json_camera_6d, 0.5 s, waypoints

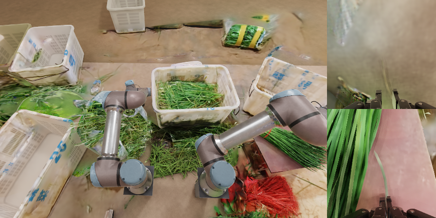R 956 158 1190, 1 54 84, 8 -84 54, 4. L -215 10 1647, 28 78 56, 80 -51 32, 19. Camera 1438, -1 -54 -84
{"right": {"position": [0.956, 0.158, 1.190], "rotation": [-0.996, -0.063, 0.057, 0.084, -0.840, 0.536], "gripper": 0.004}, "left": {"position": [-0.215, 0.010, 1.647], "rotation": [-0.533, -0.357, 0.767, 0.798, -0.513, 0.317], "gripper": 0.019}}

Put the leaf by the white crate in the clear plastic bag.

{"right": {"position": [0.956, 0.158, 1.190], "rotation": [-0.996, -0.063, 0.057, 0.084, -0.840, 0.536], "gripper": 0.003}, "left": {"position": [-0.199, 0.037, 1.662], "rotation": [-0.530, -0.355, 0.770, 0.800, -0.511, 0.315], "gripper": 0.020}}
